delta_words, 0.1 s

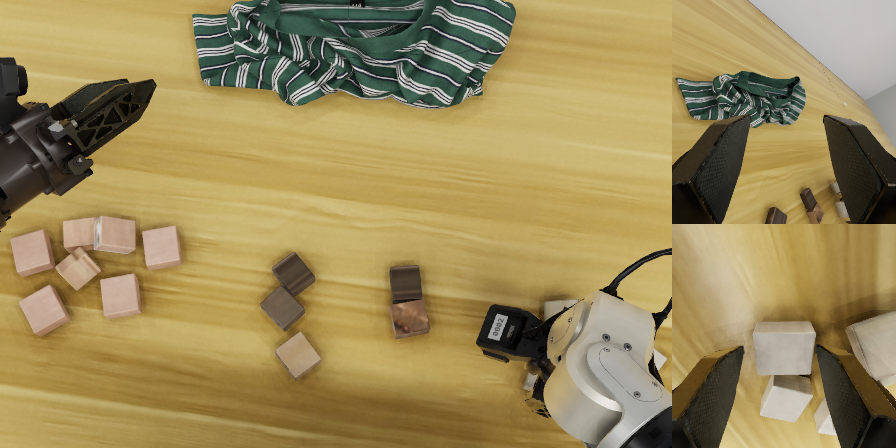R 182 752 120, 0 100 1, 40 -1 92, 44. L -156 590 309, 68 19 70, 60 -70 -39, 45. Camera 774, 0 95 32, 100 0 0

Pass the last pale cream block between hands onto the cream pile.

R up 32 near 1 tipaway 0 open 6 L right 0 open 1
